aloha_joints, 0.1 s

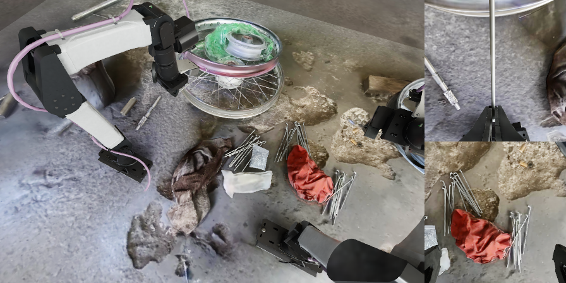R joints -13 76 90 -77 -6 -12, 284 -358 311, 46 0 -89, 0 -100 1, 90. L joints -20 87 78 -81 0 -1, 245 221 190, 0 0 -100, -33 -94 0, 2. Camera -87 -87 714, 39 19 -90, 45 -89 0
[-0.348, 1.523, 1.365, -1.408, 0.000, -0.015, 0.02, -0.229, 1.323, 1.575, -1.351, -0.100, -0.208, 1.00]

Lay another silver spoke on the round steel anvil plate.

[-0.018, 1.471, 1.413, -1.520, 0.002, 0.457, 0.00, -0.229, 1.323, 1.575, -1.351, -0.100, -0.208, 1.00]
